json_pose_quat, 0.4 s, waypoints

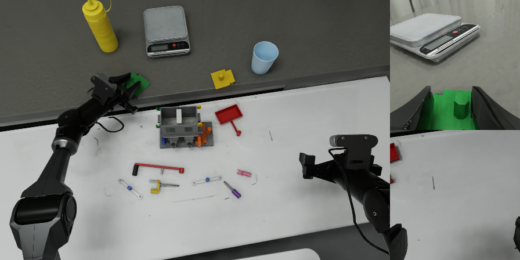R 287 -335 200, 60 -9 -80, -14 -99 0, 98. L 622 131 130, 68 -69 -24, -73 -65 -20, 33. Camera 161 1 794, 38 -5 -92, -14 -99 0
{"right": {"position": [0.287, -0.335, 0.200], "rotation": [0.022, 0.945, -0.068, 0.319], "gripper": 0.098}, "left": {"position": [0.622, 0.131, 0.130], "rotation": [0.177, 0.693, -0.376, 0.589], "gripper": 0.033}}

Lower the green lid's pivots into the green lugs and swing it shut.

{"right": {"position": [0.287, -0.335, 0.199], "gripper": 0.099}, "left": {"position": [0.624, 0.121, 0.122], "rotation": [0.181, 0.694, -0.381, 0.584]}}
